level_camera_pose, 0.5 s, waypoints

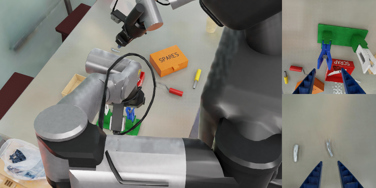R -84 873 869, -42 86 28, 61 4 79, 28. L -45 769 490, 6 97 22, -99 3 13, 45. Camera 937, 0 82 57, 100 0 0
R479718467458586528561504579028 L489692373506597522401503513045

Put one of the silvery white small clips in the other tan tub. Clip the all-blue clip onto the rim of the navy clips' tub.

R477722469452584526549501587028 L491692372507597525404500528046
